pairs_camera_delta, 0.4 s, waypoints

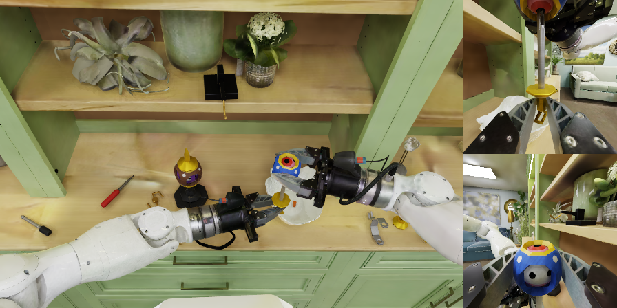R 104 29 762, -97 -24 9, 24 -74 63, 54. L 115 126 872, 96 -19 20, 27 73 -62, 14. Camera 909, 2 -65 -76

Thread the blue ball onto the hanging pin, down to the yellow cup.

R: position x=+4 y=+1 z=+2 rotation rx=-0.9 ry=+2.0 rz=-1.8 grip=-6 | L: position x=+0 y=+1 z=+1 rotation rx=-0.2 ry=-0.2 rz=+0.1 grip=-14
